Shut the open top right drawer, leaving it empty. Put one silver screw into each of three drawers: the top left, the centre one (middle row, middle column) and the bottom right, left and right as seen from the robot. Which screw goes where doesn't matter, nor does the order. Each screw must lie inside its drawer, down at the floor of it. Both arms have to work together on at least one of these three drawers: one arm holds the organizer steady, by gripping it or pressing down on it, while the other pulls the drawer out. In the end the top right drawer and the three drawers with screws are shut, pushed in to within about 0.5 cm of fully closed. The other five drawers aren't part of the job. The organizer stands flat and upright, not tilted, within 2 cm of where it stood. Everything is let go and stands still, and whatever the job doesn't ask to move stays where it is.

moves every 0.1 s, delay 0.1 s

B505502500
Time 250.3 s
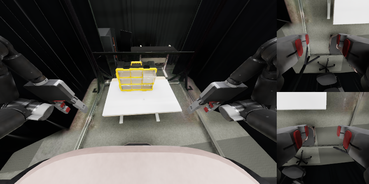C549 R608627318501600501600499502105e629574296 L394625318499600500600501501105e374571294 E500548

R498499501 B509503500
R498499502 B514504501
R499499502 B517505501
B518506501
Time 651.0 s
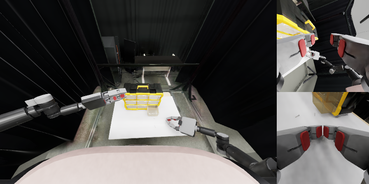C549 R579716334435559549550485585012e631623235 L476618348589508545520405477061e344587263 E500548

R499499500500503500500
R499500500500503500500
R499500500500504500500
R498499500500504500500
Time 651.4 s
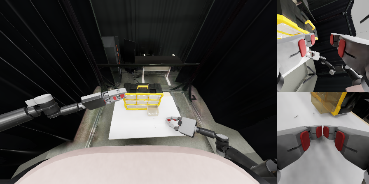C549 R579716335437559551553484583012e630623232 L476618348589508545520405477061e344587263 E500548

R498499500500504499500
R498499501501505499500
R497499500501505500500
R497499499500505501500
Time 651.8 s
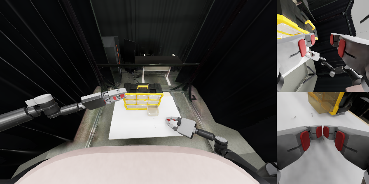C549 R578716335442559556559483579012e627624226 L476618348589508545520405477061e344587263 E500548

R498499500500505500500
R498500501500505500500
R497500500500505500500
R497499500500505500500
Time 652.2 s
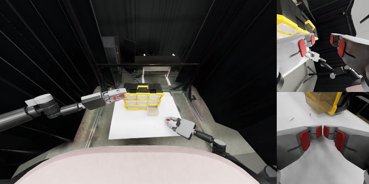C549 R577716335446559560565483574012e623625221 L476618348589508545520405477061e344587263 E500548

R497499500500505500500
R497500500500506500500
R497499500500506501500
R496499500500506501500
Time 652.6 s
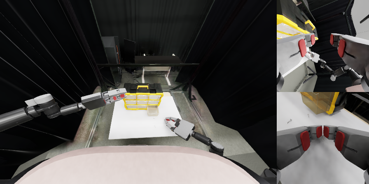C549 R576716336451559565570483569012e618626217 L476618348589508545520405477061e344587263 E500548

R496499501500506501500
R496499501500506501500e491499491
R497500500499506500500e491499491
R495500499499506501500
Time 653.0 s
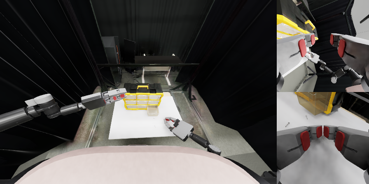C549 R575716336457558569577484562012e613626213 L476618348589508545520405477061e344587263 E500548

R495499501500507501500
R495499500500507501500
R495499500499506501500e488498493
R495499500499506501500e489498494
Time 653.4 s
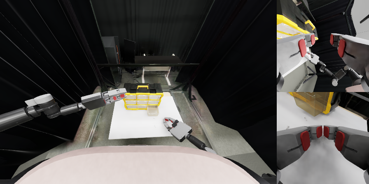C549 R573716336463558572583485554012e605626209 L476618348589508545520405477061e344587263 E500548

R494499500499507501500
R494500500499507502500
R494499501499507502500
R494499500499506502500
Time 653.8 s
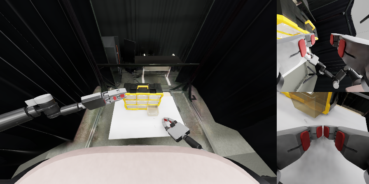C549 R571716336469559575588487546012e599625207 L476618348589508545520405477061e344587263 E500548

R494499500499505502500
R496500500499504501500
R496499500499504501500
R496499500499504501500
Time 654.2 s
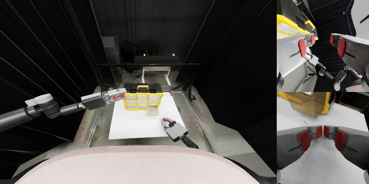C549 R569717336474559576591490540012e593625206 L476618348589508545520405477061e344587263 E500548

R496499500499503501500e498499498
R497500500499502501500e502499499
R498500499499502501500
R498499500499502501500
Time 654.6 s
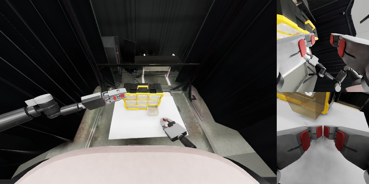C549 R568717336476560576593491536012e592624206 L476618348589508545520405477061e344587263 E500548

R498499500499502501500
R497499500499502500500e494498499
R497499500499502501500e493498499
R499500500499502500500
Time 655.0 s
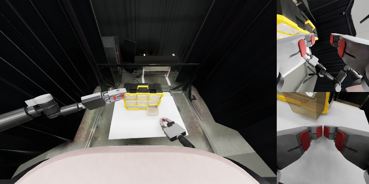C549 R566716336478561576594493533012e591624205 L476618348589508545520405477061e344587263 E500548

R498500500
R497499500500502501500
R498499499
R498500499499502501500e504500499
